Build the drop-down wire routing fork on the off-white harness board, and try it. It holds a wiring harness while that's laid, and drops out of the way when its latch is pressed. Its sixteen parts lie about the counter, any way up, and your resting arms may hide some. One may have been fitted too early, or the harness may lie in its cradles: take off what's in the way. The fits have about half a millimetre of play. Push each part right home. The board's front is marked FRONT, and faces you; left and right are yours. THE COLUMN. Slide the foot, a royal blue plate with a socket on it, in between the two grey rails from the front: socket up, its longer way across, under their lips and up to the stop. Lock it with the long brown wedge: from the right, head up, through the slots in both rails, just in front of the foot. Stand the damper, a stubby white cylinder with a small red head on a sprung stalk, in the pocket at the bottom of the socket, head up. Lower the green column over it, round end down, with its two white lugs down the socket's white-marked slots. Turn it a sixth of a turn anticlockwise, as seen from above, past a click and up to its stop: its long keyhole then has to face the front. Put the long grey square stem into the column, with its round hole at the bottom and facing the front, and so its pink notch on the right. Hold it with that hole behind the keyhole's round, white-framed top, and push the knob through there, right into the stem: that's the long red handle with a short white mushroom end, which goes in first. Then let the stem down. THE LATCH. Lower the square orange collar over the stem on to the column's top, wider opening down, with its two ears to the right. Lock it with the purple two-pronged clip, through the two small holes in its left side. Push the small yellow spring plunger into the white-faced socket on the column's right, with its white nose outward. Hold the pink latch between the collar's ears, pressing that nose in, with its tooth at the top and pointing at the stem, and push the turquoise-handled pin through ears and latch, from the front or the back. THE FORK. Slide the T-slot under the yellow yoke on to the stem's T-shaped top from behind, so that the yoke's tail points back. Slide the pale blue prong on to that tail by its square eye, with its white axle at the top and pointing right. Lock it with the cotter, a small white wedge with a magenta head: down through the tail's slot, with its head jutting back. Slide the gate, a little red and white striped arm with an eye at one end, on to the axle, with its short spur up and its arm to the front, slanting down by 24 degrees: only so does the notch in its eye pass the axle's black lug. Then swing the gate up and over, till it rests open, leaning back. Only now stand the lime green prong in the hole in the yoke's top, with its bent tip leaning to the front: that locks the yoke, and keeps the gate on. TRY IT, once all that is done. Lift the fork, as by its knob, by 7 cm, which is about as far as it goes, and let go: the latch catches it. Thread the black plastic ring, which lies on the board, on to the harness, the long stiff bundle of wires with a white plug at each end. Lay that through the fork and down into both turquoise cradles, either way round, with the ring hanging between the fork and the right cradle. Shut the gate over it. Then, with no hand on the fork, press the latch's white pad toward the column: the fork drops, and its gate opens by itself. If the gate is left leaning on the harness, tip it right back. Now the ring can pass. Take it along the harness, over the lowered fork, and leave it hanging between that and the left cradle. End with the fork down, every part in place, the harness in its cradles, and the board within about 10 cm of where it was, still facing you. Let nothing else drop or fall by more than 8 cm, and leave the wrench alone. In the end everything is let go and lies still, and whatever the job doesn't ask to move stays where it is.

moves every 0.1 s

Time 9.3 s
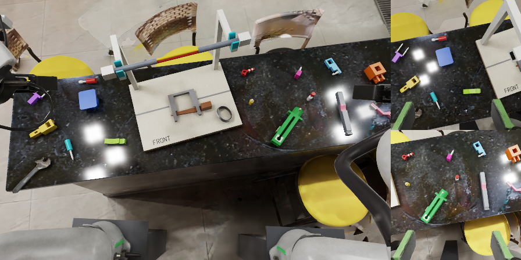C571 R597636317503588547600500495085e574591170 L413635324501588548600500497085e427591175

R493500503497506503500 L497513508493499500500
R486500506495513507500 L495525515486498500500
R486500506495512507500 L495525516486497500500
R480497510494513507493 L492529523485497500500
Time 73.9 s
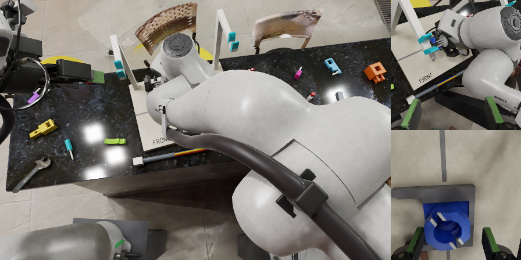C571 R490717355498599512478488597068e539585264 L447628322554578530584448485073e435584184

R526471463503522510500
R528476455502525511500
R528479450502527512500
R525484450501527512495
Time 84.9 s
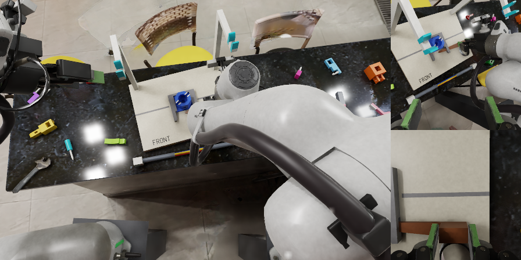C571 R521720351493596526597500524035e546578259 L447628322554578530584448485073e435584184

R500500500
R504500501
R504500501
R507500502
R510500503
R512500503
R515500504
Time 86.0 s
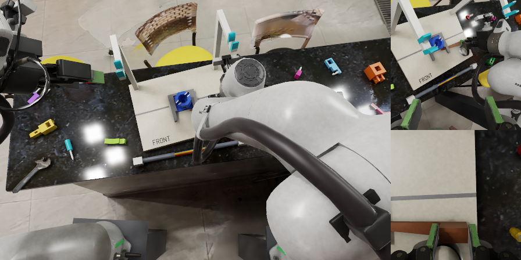C571 R525720353494596526598500522035e547578260 L447628322554578530584448485073e435584184

hold
hold
hold
hold
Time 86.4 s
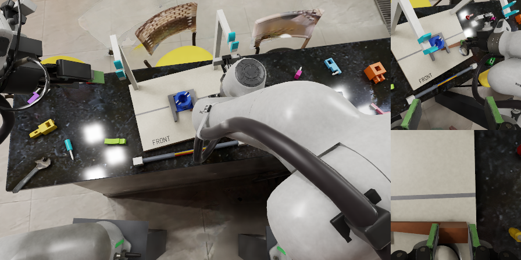C571 R526720352494596526597500523035e547578260 L447628322554578530584448485073e435584184

hold
hold
hold
hold
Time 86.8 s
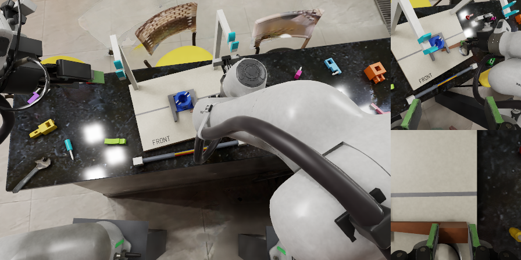C571 R526720352493596525597500525035e548578260 L447628322554578530584448485073e435584184

hold
hold
hold
R504500503 L500502497492497501500
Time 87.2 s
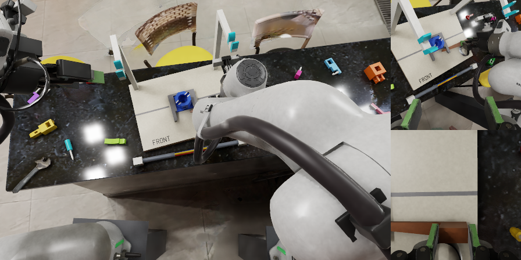C571 R525720352493596525597500524035e548578260 L447628322554578530584448486073e435584184

R507500505 L500505495485494502500
R510500506500499501490 L501509491478491504500
R511500507 L501510489474489506500
R512500508500498501490 L501512487473488507500
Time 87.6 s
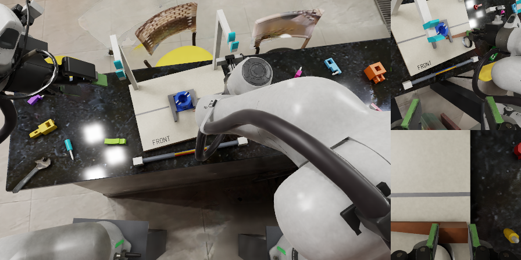C571 R528720353492596525597501525035e550577261 L448632319551584521585448502073e436581187

R511500508 L501513486473486507500
R510500508500498500490 L501516483474485507500
R509500509 L501518481474484507500
R508500508 L502521481475483506505
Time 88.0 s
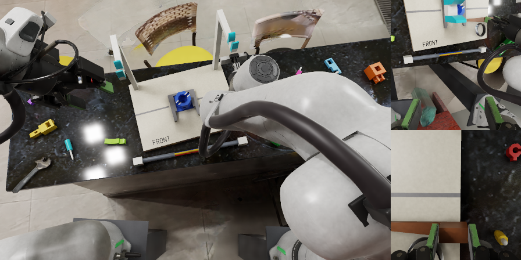C571 R532720354492596525596501527035e552577262 L449638315546589507585454526073e439578193

R504500507 L502524481476482506505
R499500505 L504528482476481506506
R497500504 L505533482477480506500
R496500504 L507539483478479505500
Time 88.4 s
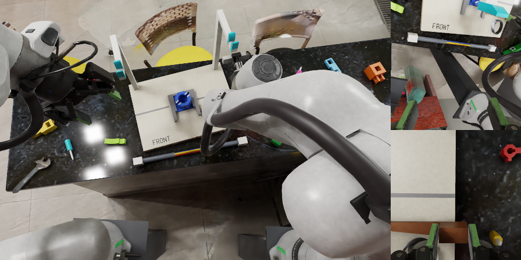C571 R533720355492596525596501527035e552577263 L450646311542590495579466550080e441577196

R497500504 L509543484480478504500
R498500504 L511545487482478502500
R499501503 L513547491485477501500
R499502502 L510537495489482500500
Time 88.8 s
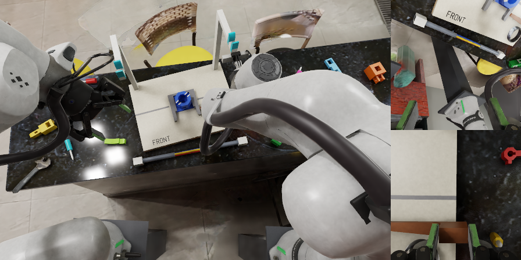C571 R532720355492596526596501527035e552577263 L454660307543589488567477570080e443575200

R499502502 L511538498490481499505
R499502502 L513539501491480499505
R499502502 L511534502492483499500
R500502501 L513536505492482498500
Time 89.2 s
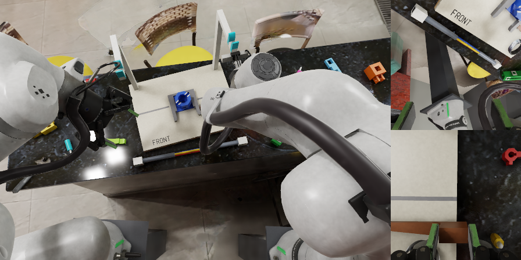C571 R532720356492596525596501527035e552577263 L457671307548587488553482583085e444574203

L514538510492480496500
L513532510493483497500
R501502499 L514534513493483496500
R502501499 L516534518493482495500
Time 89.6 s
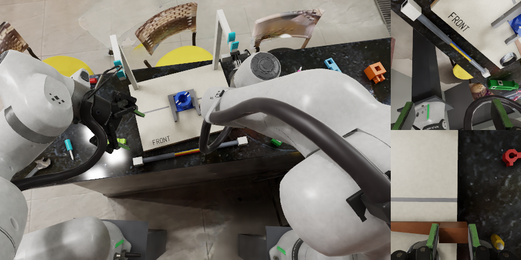C571 R532720356492596525596501527035e552578263 L461681311555583492537484591085e442571210

R501501499 L514527515494486496500
L516528518494486494500
L518529523494484493500
L517526521494486494500
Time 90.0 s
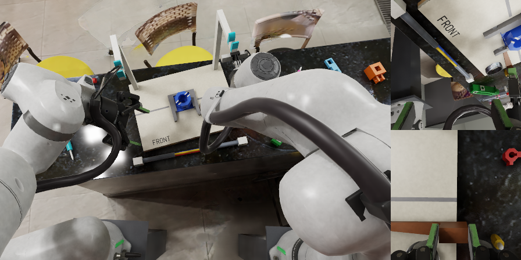C571 R532720356492596525596501527035e551578263 L465689316561579498521486597085e439568221

L519527524494487493500
L522527529494487492500
L524526534495487491500
L526527537495487490500
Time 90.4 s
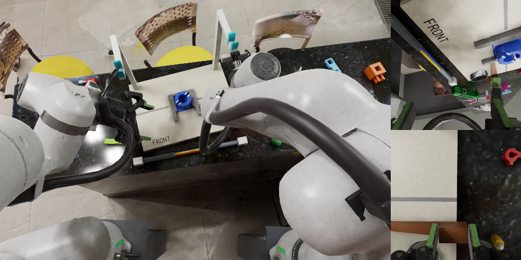C571 R532720356492596525596501527035e551578263 L469696323567574504504490599085e435566235

L527528539495487489500
L525525536496489489500
L523523533497490489500
L520520530497490489500
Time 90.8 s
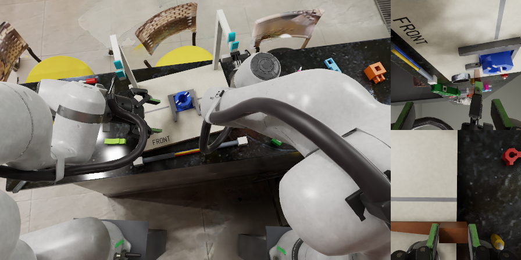C571 R532720356492596525596501527035e551578263 L474704331574567510490496599085e430567252

L518516527498491490500
L515512524499492492500
L511507520500495494500
L510504518500495494500
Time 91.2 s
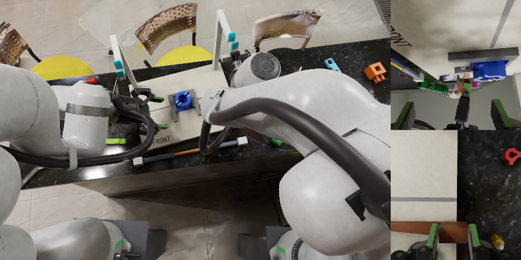C571 R532720356492596525596501527035e551578263 L477708336578561515481500598085e427570262

L508502516500495494500
L508502516500495494500
L507502515500495493500
L507501516500495493500
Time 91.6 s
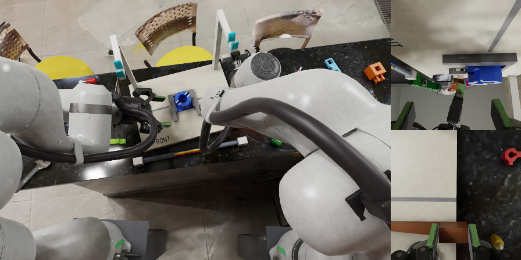C571 R532720356492596525596501527035e551578263 L479710338579558518476503597085e425571267

L507501516500495492500
L506498513501496493500
L506496511502498494500
L506493509502499495500
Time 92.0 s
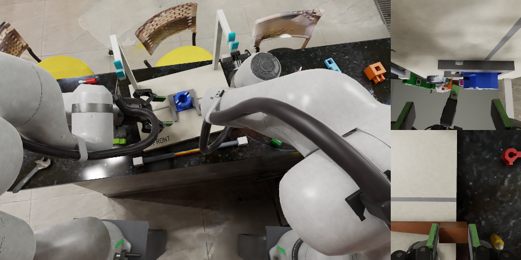C571 R532720356492596525596501527035e551578263 L479713340580556521472505596085e424573270

L505491508503500496500
L505490508503500496500
L505490508503500496500
L504492506502500497500
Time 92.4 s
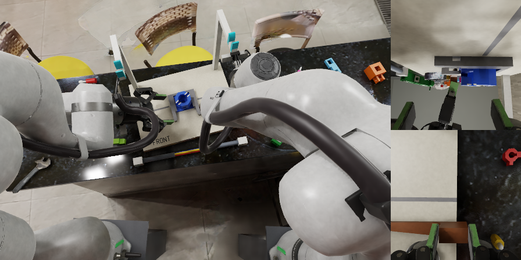C571 R532720356492596525596501527035e551578263 L480711341581554522471505596085e424573271

L502495504
L501497501
hold
hold
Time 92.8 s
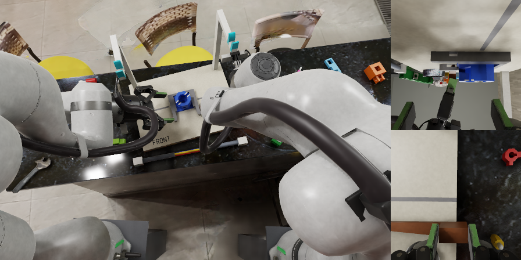C571 R532720356492596525596501527035e551578263 L480710342582552522472504596085e423573271

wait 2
R488500496
R476500493
R465500490
R459500489
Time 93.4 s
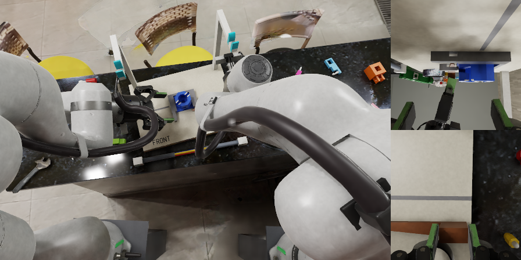C571 R526720353492597525596501527035e549578261 L480710342582552522472504596085e423573271

R460500490
R465500493
R473500497501500500490
R473500497
